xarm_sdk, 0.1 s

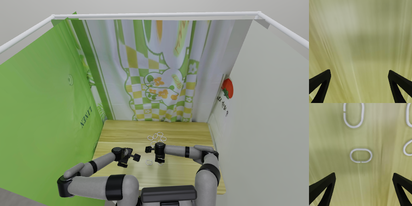R 364 -6 88, 0 0 -100, 99 -17 0, 88. L 344 243 92, 0 0 -100, -97 26 0, 88. Camera -123 40 1160, 70 -2 -72, -5 -100 -2
right.set_servo_cartesian([364.0, -6.2, 87.8, 180.0, 0.1, 80.3])
right.set_gripper_position(834)
left.set_servo_cartesian([343.9, 243.2, 91.9, 179.7, -0.1, -104.9])
left.set_gripper_position(834)

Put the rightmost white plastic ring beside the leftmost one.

right.set_servo_cartesian([363.9, -6.3, 88.0, 180.0, 0.1, 80.2])
right.set_gripper_position(850)
left.set_servo_cartesian([343.9, 243.4, 91.8, 179.7, -0.1, -104.9])
left.set_gripper_position(847)
